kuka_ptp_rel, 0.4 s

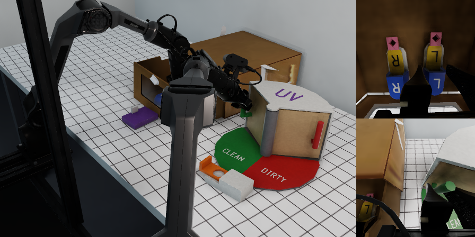R joints 48 135 -121 -43 56 69, 487 35 104, 71 -9 -70, -8 -100 4, 29. L joints -14 119 -83 1 50 -10, 428 228 32, 16 0 -99, -2 -100 -1, 55. Camera -207 -587 626, 51 68 -53, 80 -60 0

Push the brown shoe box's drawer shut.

R: PTP_REL {A1 -0.07, A2 -0.23, A3 -5.47, A4 2.49, A5 4.12, A6 -4.67}
R: GRIP(30.1)
L: PTP_REL {A1 0.10, A2 -3.86, A3 -1.64, A4 0.24, A5 3.87, A6 0.27}
L: GRIP(53.8)
